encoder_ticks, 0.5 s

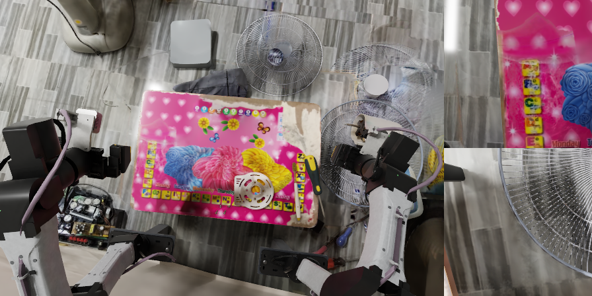R joints -23 95 67 -44 -5 -9, 342 -365 402, 33 -3 -94, -21 -98 -4, 72. L joints 12 77 97 -85 8 12, 272 276 609, 44 -3 -90, -3 -100 2, 94. Camera 224 -20 1219, 12 4 -99, 12 -99 -3
1791,3126,2810,1551,1989,1944,72,2186,2923,3150,1085,2134,2182,94

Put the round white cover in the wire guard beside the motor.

1950,2942,2636,1552,2084,2179,72,2186,2923,3150,1085,2134,2182,94
